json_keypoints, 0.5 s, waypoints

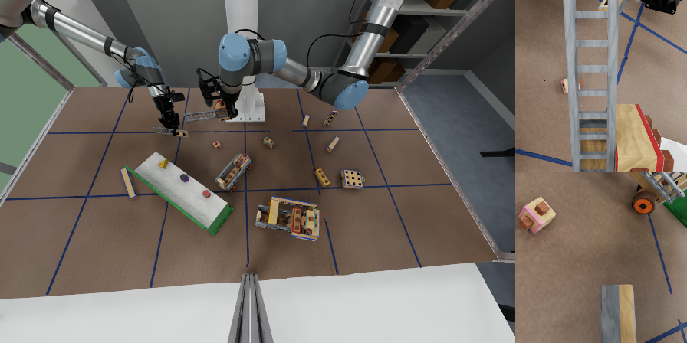R 307 -361 133, 62 18 -76, 78 -20 59, 24. L 311 -77 292, -34 -18 -92, -86 -32 39, 63. Camera 857 1 809, -41 7 -91, 6 100 5
{"right": {"points": [232.8, -382.7, 224.1, 290.2, -356.8, 119.7, 324.6, -365.6, 145.7]}, "left": {"points": [351.7, -54.8, 402.7, 274.9, -90.2, 308.1, 346.3, -63.5, 276.2]}}

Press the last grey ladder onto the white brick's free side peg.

{"right": {"points": [197.2, -312.6, 255.2, 281.8, -268.1, 181.9, 291.4, -262.8, 199.1]}, "left": {"points": [349.0, -58.8, 402.8, 289.7, -87.0, 300.2, 327.0, -73.4, 283.8]}}
